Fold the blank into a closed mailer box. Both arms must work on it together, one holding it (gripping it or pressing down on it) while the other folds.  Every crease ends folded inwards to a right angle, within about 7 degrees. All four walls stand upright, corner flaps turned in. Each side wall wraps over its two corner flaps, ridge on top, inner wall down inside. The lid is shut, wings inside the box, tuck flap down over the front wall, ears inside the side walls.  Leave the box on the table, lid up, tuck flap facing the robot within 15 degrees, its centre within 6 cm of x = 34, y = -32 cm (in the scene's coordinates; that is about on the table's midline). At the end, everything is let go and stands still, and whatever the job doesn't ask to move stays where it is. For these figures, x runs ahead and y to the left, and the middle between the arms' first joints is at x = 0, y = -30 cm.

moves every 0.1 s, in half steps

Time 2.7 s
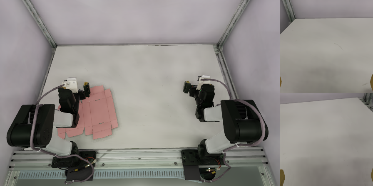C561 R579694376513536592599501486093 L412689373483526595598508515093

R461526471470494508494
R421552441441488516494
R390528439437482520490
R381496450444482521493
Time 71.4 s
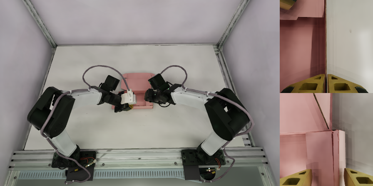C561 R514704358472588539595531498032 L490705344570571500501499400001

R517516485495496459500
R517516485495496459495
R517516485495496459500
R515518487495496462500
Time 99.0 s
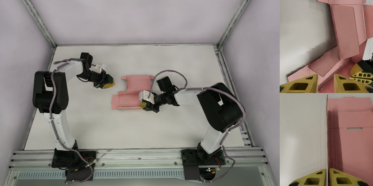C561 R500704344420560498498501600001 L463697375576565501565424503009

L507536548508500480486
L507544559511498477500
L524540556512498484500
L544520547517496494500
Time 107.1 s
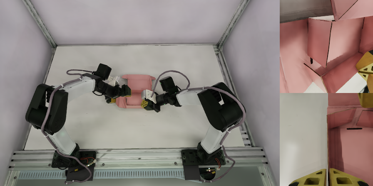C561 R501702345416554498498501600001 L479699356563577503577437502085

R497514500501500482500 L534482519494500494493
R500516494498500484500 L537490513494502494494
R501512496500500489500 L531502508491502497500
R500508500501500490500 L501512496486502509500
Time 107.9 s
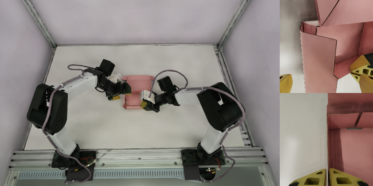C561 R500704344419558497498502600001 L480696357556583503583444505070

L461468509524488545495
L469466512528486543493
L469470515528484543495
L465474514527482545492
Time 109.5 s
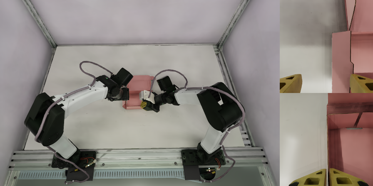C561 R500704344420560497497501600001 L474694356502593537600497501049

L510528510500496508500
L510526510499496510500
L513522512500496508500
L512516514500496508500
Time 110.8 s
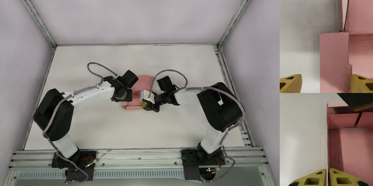C561 R500704344420560497497501600001 L477698356498593537600501502049

L502498504
hold
hold
hold
L511500503500502483500
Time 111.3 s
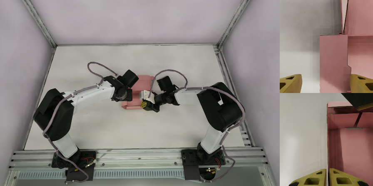C561 R500704344420560497497501600001 L477697357498593537600501502049

L523498505501504467500
L523500502500504459500
L515498495499506455500
L510484498502506452500
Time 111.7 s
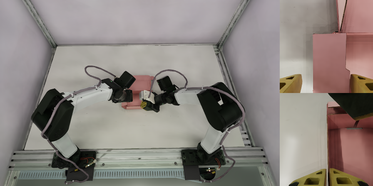C561 R500704344420560497497501600001 L478701357509593536599489503049

L516474501506506450500
L520472502506508450500
L521476501506508450500
L520478502506508450500
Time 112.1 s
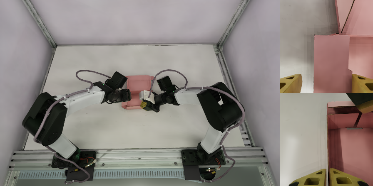C561 R500704344420560497497501600001 L477701357524590537596472504049

L518478501506508450500
L521474501507510449495
L523472502509510447495
L520472502509508450500
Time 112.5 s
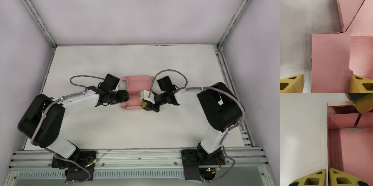C561 R500704344420560497497501600001 L477703357539584537590457504045

L517472502510506452500
L517476500508504460500
L517478500506502470500
L524478498505502483500
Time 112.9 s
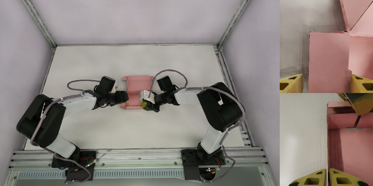C561 R500704344420560497497501600001 L477705357547580538585447506044

L527484495503502494500
L532488492503504503500
L538486495503504508500
L525490499502504507500
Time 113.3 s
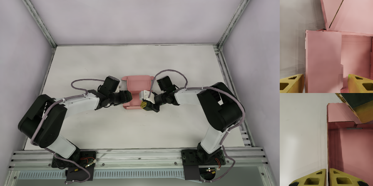C561 R500704344420560497497501600001 L482703357548579538585447503044

L508500497499502507500
L488512492495500517493
L483516489494498527493
L487514490495500531493
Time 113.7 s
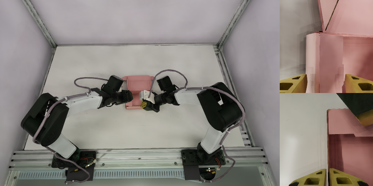C561 R500704344420560497497501600001 L483703357541583539589455504037

L486514489495500534500
L483516489495502537495
L480516489495502540500
L478514488495502540495
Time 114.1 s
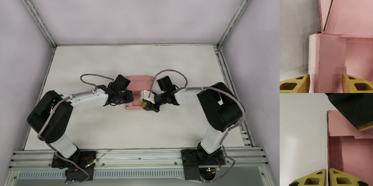C561 R500704344420560497497501600001 L484704357527588539595469505031

L478514488495504540500
L476516488495504540500
L476516488495504540500
L477518489495504540500
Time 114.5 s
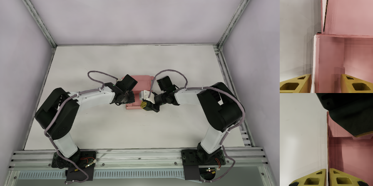C561 R500704344420560497497501600001 L483705358512591539599485505029

L480516489495504540500
L477518489495506534492
L474518489495506526492
L474510486493506516489
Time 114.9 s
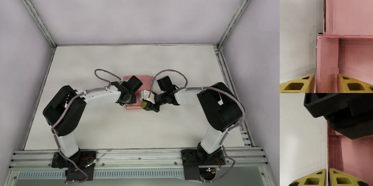C561 R500704344420560497498501600001 L482707358501592539600497504020

L477500486493506510493
L480494489495504509493
L484490490496504504500
L486490492496504504500
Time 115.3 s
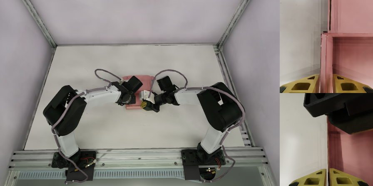C561 R500704344420560497498501600001 L481708358499592539600499504012

L488488492497504503500
L488490492497504503500
L488490492497504503500
L487488493497504503500
L488490492497504503500
L491488492
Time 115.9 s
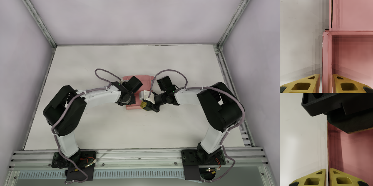C561 R500704344420560497498501600001 L481708357498593538600501503012

L494488494
L497488497
L499490499
L500496500
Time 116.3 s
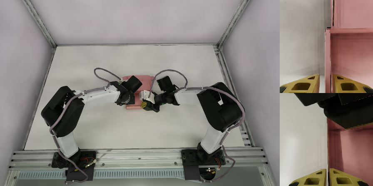C561 R500704344420560497498501600001 L480706357498593538600501501012

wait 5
L503502500
L503502500
L503502500499500499495
L506502500499500499495
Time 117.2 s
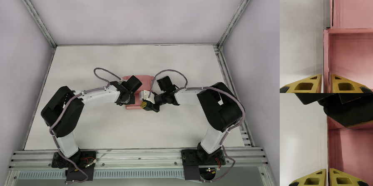C561 R500704344420560497497501600001 L481706357499593538600501501007

L506502500499500499495
L503502500499500501495
hold
hold
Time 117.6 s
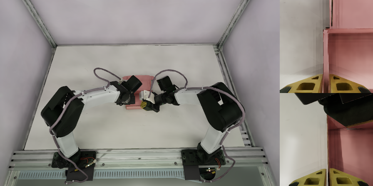C561 R500704344420560497497501600001 L481706356499593538600500502005

L503502500499500501507
hold
hold
L501504501
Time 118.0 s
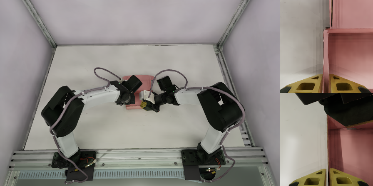C561 R500704344420560497497501600001 L481706357499593537600501502005

L503504500
L503504500
hold
hold
L500502500500500500514
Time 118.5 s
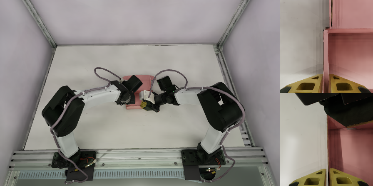C561 R500704344420560498498501600001 L481706357499593537600501502007

L500502500500500500511
L499502501500500500506
L499504499
hold
L499504499
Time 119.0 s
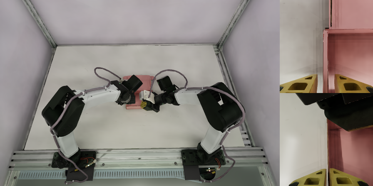C561 R500704344420560498498501600001 L481706357499593537600501502016

L494504494499500501514
L491506492497500503514
L487490488494500506514
L484474485493500507507
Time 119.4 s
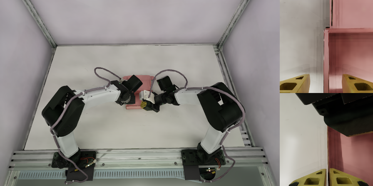C561 R500704344420560498498501600001 L480706356498593536600502502034

L488442489496500504500
L496414496
L501420501503500497500
L504434504507500493500
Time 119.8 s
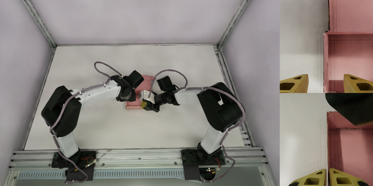C561 R500704344420560498498501600001 L481699357497594535600503502036

L499456499506500494500
L496470496
L497472497
L499470499504500496500
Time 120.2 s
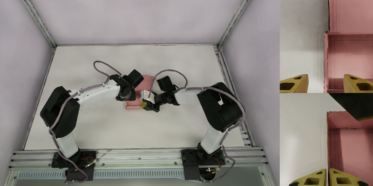C561 R500704344420560498498501600001 L481698357497594535600503502036

L499470499504502496500
L499470499504502496500
L500472500506500494500
L500480500
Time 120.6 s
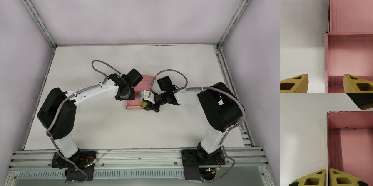C561 R500704344420560498498501600001 L481694357499593537600501502036

L500492500
hold
L499506499
L499506499
L499506499
L499506499
L499506499
L499506499
L499506499
L499506499
L499506499
L500506497
L500506497
L499506499
L499506499
L499506499
L499504499
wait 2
L517504497488510478494
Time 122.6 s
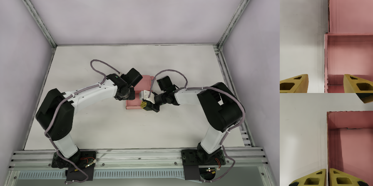C561 R500704344420560498498501600001 L481694356500593537600500501035

L534506491478518454494
L531502494473520441489
L533486503477520434492
L538468509484520430488
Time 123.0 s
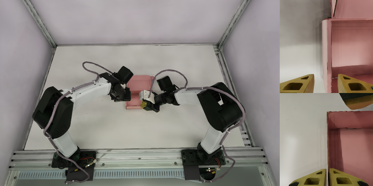C561 R500704344420560498498501600001 L480700354516597520599484501023

L541460512487520427492
L540460510487520427490
L537460510487518430494
L531466513490516432489
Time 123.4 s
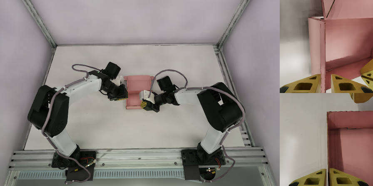C561 R500704344420560498498501600001 L481698355547588506588452503005

L526476516489514437492
L520500517495510456500
L517522517499508475500
L517520508502508486500
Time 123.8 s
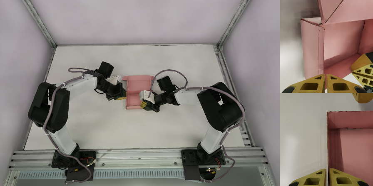C561 R500704344420560498498501600001 L481699356561579501579439506000

L516510510504506490500
L514498511507506490500
L514496511507504490500
L513496510505504491500
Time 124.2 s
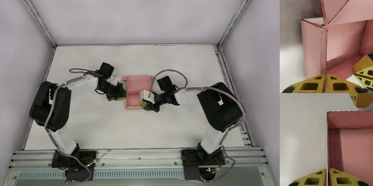C561 R500704344420560498498501600001 L481700356562579500579439505000

L513496510505504491500
L513496510505504491500
L512498508504504493500
L509498505504504496500
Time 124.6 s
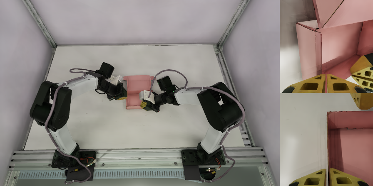C561 R500704344420560498498501600001 L482700357563577501577437504000

L504498504
L503498503
hold
hold
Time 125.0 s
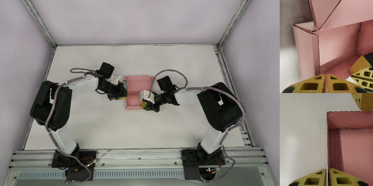C561 R500704344420560498498501600001 L483700357564576501576436502000

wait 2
L503500500
L506504500
L506510500
L503516503
L501518501
L501522499
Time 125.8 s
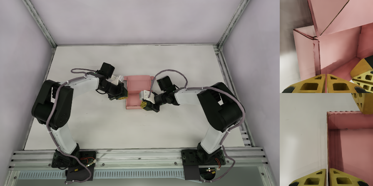C561 R500704344420560498498501600001 L483701358565576501576435502000

L498524496
L497526494
L497532494
L496536493496498504500
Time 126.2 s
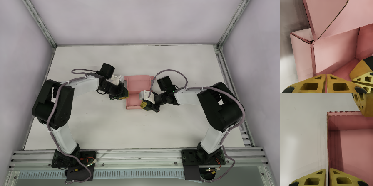C561 R500704344420560498498501600001 L484702358567574502574433500000

L493540490494498506500
L491542492495496509500
L488546489493496510500
L486548489493496510500
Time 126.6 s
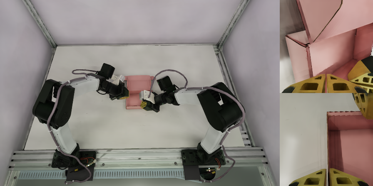C561 R500704344420560498498501600001 L485702359568573502573432499000

L486548489492496512500
L484552488493496513500
L483554486492494514500
L481556488492494514500
